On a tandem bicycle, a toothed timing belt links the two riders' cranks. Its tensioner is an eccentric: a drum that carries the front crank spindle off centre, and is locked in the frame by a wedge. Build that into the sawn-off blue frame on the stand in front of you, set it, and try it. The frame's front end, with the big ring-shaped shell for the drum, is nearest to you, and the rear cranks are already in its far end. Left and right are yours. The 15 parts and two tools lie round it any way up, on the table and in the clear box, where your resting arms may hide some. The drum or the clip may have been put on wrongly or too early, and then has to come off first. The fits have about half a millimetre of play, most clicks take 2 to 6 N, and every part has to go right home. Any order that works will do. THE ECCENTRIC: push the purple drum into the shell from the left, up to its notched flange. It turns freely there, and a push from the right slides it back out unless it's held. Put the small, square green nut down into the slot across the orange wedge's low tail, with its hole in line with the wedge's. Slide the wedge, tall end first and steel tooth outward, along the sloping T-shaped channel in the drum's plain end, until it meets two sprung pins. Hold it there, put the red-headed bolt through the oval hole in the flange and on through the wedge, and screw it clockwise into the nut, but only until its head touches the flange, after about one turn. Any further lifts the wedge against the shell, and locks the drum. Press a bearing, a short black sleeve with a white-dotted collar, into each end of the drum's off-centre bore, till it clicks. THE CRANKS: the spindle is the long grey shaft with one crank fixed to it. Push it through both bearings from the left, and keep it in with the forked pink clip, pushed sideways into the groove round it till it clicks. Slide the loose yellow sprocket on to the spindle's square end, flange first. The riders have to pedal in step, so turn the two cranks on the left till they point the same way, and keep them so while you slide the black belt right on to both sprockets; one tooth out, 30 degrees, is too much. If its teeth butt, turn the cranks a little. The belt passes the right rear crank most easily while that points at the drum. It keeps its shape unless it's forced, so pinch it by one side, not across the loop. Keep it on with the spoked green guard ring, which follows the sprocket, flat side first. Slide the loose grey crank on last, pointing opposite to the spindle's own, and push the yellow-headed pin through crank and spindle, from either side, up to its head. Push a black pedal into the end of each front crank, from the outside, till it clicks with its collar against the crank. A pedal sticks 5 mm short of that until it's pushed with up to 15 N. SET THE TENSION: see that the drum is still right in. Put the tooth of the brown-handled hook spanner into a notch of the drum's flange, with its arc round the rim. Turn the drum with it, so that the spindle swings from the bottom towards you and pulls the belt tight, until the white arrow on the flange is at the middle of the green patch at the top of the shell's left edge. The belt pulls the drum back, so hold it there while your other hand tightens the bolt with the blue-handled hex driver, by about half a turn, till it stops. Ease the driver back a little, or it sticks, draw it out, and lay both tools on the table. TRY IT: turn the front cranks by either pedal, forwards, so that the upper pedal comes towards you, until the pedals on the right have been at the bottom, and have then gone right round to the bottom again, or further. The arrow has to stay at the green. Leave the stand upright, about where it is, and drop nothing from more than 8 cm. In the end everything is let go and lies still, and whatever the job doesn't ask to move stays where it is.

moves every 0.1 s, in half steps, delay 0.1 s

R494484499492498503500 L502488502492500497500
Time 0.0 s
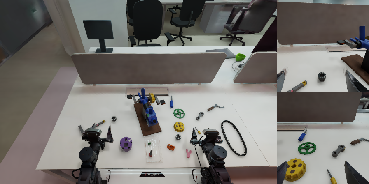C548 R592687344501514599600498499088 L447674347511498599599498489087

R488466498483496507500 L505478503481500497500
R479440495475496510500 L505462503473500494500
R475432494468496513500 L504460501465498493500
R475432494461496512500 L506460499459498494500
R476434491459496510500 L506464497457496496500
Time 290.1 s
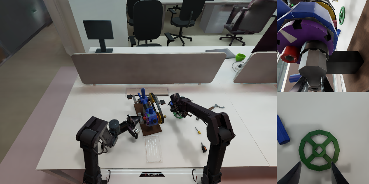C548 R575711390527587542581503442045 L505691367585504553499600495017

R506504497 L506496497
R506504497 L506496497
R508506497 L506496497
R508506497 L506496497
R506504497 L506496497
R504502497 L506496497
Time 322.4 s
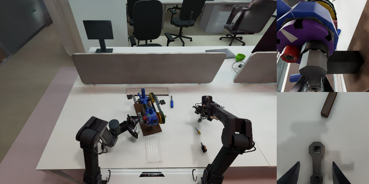C548 R619712384531586539577500437049 L505691367585503553499600495017

L505496495
L505496495
L505498495
L505498495
L505498495
L505496495
R507516507 L505498495
R512528512 L505498495
R512532512 L505496495
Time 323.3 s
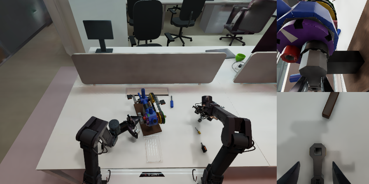C548 R619713385531587539578501437049 L505691367585503553499600495017

R510520511 L505496495
R507516509 L505498495
R505516507 L505496495
R505514507 L505496495
R505512507 L505498495
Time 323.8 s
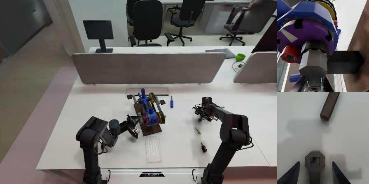C548 R622719387531587539578501437049 L505691367585503553499600495017

R505512507 L505498495
R505514507 L505496495
R503510506 L505496495
R501504504 L505498495
L505498495
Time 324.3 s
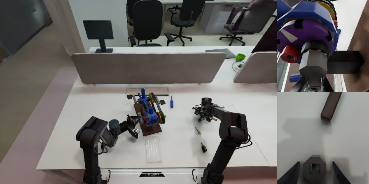C548 R623722388531587539578501437049 L505691367585503553499600495017

R500500500502500500460 L505496495
R500500500500500500460 L505498495
R500500498500500500464 L505498495
R499502496500500500469 L505498495
R500502498500500500469 L505496495
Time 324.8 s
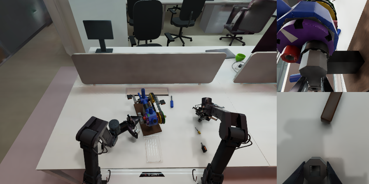C548 R623721389531586540578501437032 L505691367585503553499600495017

R500502498500500500469 L505496495
L505498495
L505498495
L505498495
L505496495
L505498495
L505498495
L505496495
L505498495
L505498495
L505498495
L505498495
L505496495
L505498495
R500476498 L505498495
R500452498 L505496495
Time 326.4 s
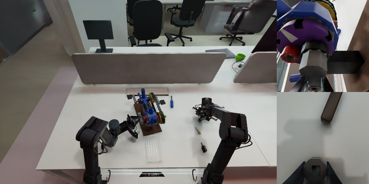C548 R623721388531586540578501437032 L505691367585503553499600495017

R500452502 L505498495
R502462512508500499490 L505498495
R501492508 L505498495
R501506508 L505498495
R502508512 L505498495
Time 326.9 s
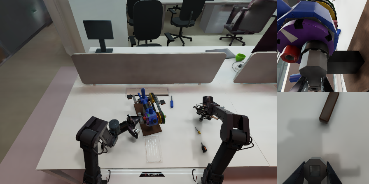C548 R623717387531587539578501437032 L505691367585503553499600495017

R502504512 L505496495
R502504512 L505496495
R502506512 L505498495
R502508512 L505498495
R501508510 L505498495
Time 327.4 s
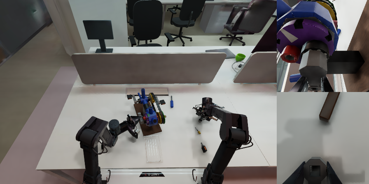C548 R623721387531587539578501437032 L505691367585503553499600495017

R502502512 L505498495
R501498510 L505496495
R501498508 L505496495
R501498506 L505498495
R499498506 L505498495
R499498506 L505498495
R501500506 L505498495
R501498506 L505498495
R501500504 L505496495
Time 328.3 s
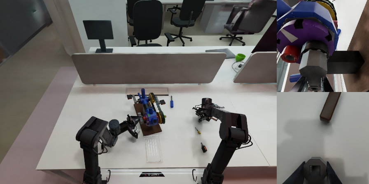C548 R623721388531586540578501437032 L505691367585503553499600495017

L505498495
L505498495
L505498495
L505496495
L505496495
L505498495
L505498495
R500500500500500500519 L505498495
R500500500498500500519 L505498495
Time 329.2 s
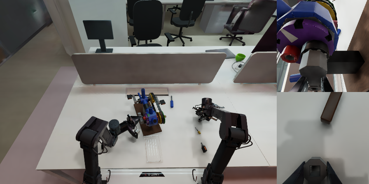C548 R623721389531586541578502437032 L505691367585503553499600495017

R500500500498500500516 L505496495
R500496498 L505496495
R500496498 L505498495
R500496498 L505498495
L505498495
